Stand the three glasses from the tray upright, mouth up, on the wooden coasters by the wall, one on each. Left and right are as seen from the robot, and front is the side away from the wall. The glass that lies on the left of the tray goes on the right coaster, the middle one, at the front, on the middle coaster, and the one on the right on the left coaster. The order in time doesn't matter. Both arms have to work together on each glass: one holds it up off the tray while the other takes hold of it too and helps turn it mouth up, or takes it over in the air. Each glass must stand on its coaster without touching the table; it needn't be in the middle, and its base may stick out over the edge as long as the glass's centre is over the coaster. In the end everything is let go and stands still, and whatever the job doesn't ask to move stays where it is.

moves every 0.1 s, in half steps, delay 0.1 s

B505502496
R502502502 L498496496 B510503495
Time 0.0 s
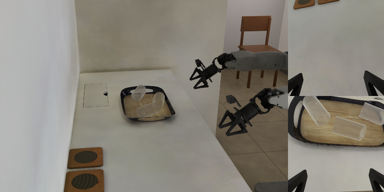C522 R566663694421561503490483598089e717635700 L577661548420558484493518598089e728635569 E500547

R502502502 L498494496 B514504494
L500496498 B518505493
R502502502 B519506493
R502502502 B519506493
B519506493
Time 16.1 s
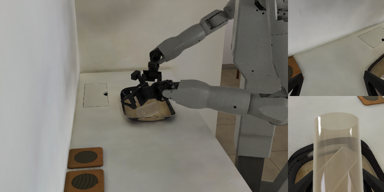C522 R506664677484554418401495516065e610589747 L479642595422535553550483585089e628634546 E500547

R474462458487498504490 L515482526511508504500
R471456452482498503490 L518478533513510504500
R463446444479500506490 L521474539517512505500
R472460458485500505490 L513482528511508504500
R476462460485498505490 L513482526511508502500
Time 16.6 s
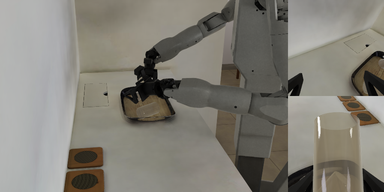C522 R499655666483543411401494516065e606593743 L483637602426526562557476578089e629634547 E500547

R471456454483498505490 L518478531513510504500
R464444446479498506490 L522470541517512505500
R472460460487498504490 L515482528511508502500
R474460460487498504490 L513484526511508502500
R471454454483498505490 L516478532513510504500
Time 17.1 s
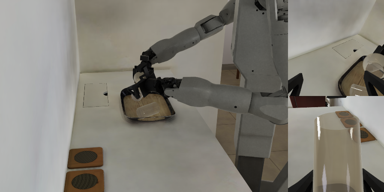C522 R494648656483531406401494516065e601596738 L486632610431518570564470571089e630634549 E500547

R464446446479498506490 L519472537515512505500
R472458458485498505490 L513482528511508504500
R479464463486498503490 L510484523509508503500
R480466471486500503490 L510484521511508502500
R479464473487500504490 L510484521511508504500
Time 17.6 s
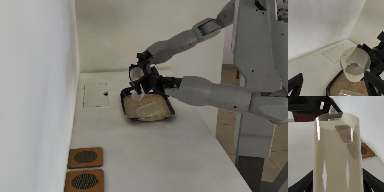C522 R489640645484518403401494515065e596599732 L490628616436509576570466563089e630635550 E500547

R480470479489500504490 L508488519509506503500
R486476478491498504490 L505492515506506501500
R487476482492498503490 L504490511506504501500
R488480490494500503490 L501494508
R489480494492500503490 L504494509504502501500
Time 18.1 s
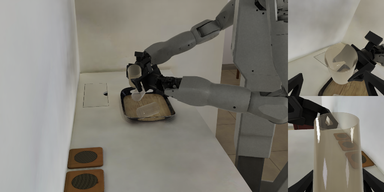C522 R487637641484511402401494515065e594601728 L492625619439503579573463557089e630635551 E500547

R489480494492500503490 L504494511505504503500
R488480490492500501490 L504494511507506503500
R490480488490500502490 L504494509506506501500
R492482489492500503490 L501494506
R495486495 L501496504
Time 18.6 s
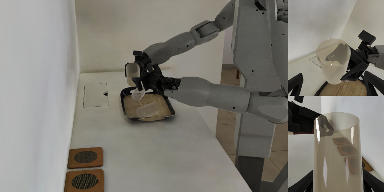C522 R485634639483506402402493516065e593601727 L493624621442499581576462553089e630635551 E500547

R496490501
R496492503
R496492503
R496492503
R496494503
R496496503
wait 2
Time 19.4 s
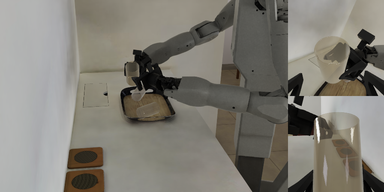C522 R484633639483504401402492516065e592602726 L493624621442499582576462553089e629635552 E500547

hold
L498502500
L498506500500500502500
L490508512
L482510526498500502500
L467502545
L457496557
L457492553
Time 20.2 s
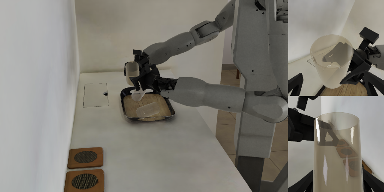C522 R484633639483504401402492516065e592602726 L489626628443498582577463552089e625635555 E500547

L463492543
L474496525
L482500515
L491502506500498500461
L496504501500498500461
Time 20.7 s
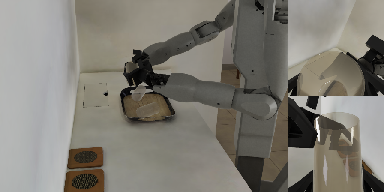C522 R484633639483504401402492516065e592602726 L482624636443497582577463552083e618635561 E500547

L500504498500498500474
L502502500500500500487
L500502500500500500487e498500490
L500502498500500500487e498500490
hold
hold
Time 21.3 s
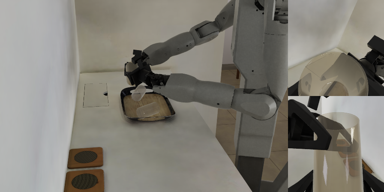C522 R485633639484504401402493516065e592602726 L482624636442497581576463553064e617635561 E500547

R500500498500500500526
R500500498500500500526
R500500500500500500521
hold
hold
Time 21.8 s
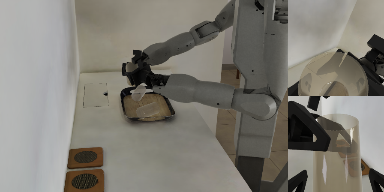C522 R485633639484504401402493516089e592602726 L482624636442497582577463553064e617635560 E500547

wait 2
R503500516
R505500530
R508498553 L499502494498496498490
R512498575 L496504489498494498490
R507500562 L496504491
R506508556510502498500 L488508470493488497490
